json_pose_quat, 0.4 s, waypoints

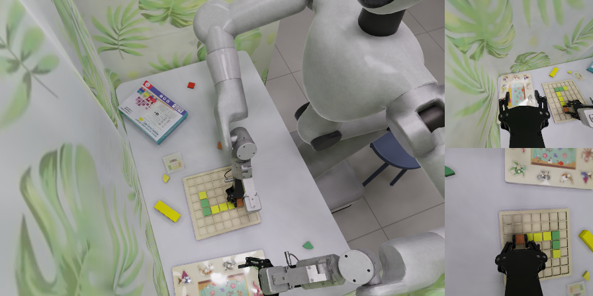R 345 146 28, 13 41 -90, 99 -10 10, 23. L 428 378 242, 78 -14 -60, -17 -99 1, 71. Camera 482 351 985, -14 -39 -91, -94 34 0
{"right": {"position": [0.345, 0.146, 0.028], "rotation": [0.108, -0.715, -0.663, -0.194], "gripper": 0.023}, "left": {"position": [0.428, 0.378, 0.242], "rotation": [0.043, 0.892, -0.075, 0.443], "gripper": 0.071}}

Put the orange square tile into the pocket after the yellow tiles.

{"right": {"position": [0.342, 0.144, 0.025], "rotation": [0.110, -0.715, -0.663, -0.192], "gripper": 0.012}}
